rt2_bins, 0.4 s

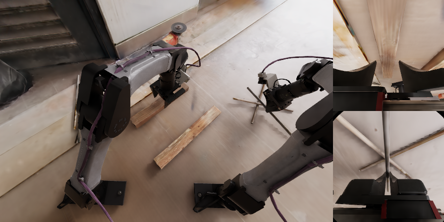R 351 -491 32, 16 12 -98, 57 -82 -1, 10. L 374 9 46, 2 -1 -100, -74 -68 -1, 71. Camera 68 -15 578, 43 0 -90, 3 -100 1

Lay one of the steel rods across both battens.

0 135 175 177 126 131 131 255 129 183 170 121 121 176 95
